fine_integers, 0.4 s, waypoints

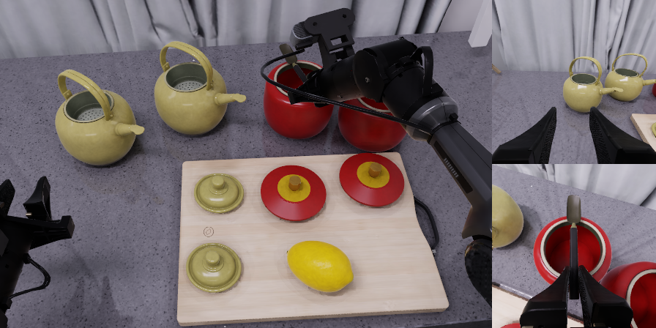R 548 -129 115, 62 21 -76, 32 -95 0, 11. L 358 283 160, 98 -2 -21, -2 -100 1, 39. Camera 15 32 641, 59 -5 -80, -9 -100 0
54766,-12902,11484,-28106,-4622,-10397,1053,35768,28323,16022,24257,-104,19632,3889

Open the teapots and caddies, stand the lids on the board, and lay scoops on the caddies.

54749,-12866,11238,-28192,-4639,-10267,0,35774,28324,16037,24254,-98,19633,3974
